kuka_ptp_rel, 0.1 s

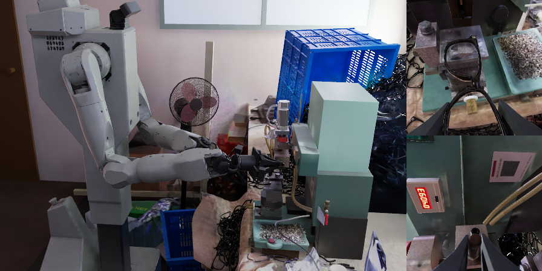R joints -14 -7 -15 90 -103 -31 -25, 746 -327 306, 95 29 -11, -11 -2 -99, 13. L joints 23 -9 -50 -78 38 34 -51, 628 -237 196, 82 -13 -56, -16 -99 -1, 50. Camera 642 -1749 927, -11 93 -34, 99 11 0

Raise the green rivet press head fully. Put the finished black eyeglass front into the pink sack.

R: PTP_REL {A1 0.05, A2 -0.04, A3 0.03, A4 -0.09, A5 -0.03, A6 0.02, A7 -0.45}
R: GRIP(0.0)
L: GRIP(29.6)
